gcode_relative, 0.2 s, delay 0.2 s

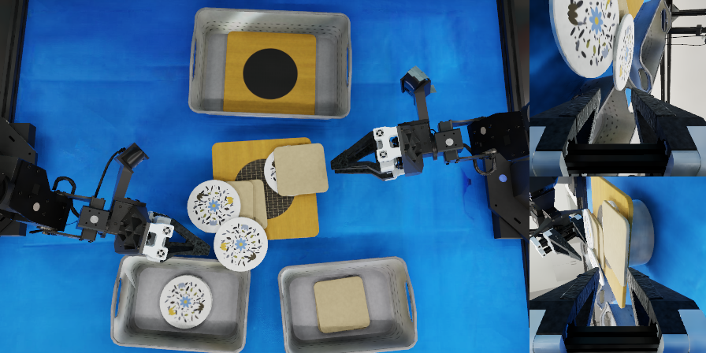R 16 -118 84, -10 94 -32, 3 -32 -95, 26. L -108 96 79, -18 -90 -41, -22 -37 90, 28. Camera -156 6 786, 21 -1 -98, 0 -100 1

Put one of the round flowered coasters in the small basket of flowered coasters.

T1 G91 G1 X0.5 Y1.0 Z0.8 A-0.1 B0.0 C0.3 S27.0
T2 G91 G1 X-0.1 Y-0.4 Z0.3 A0.0 B0.0 C0.0 S27.3
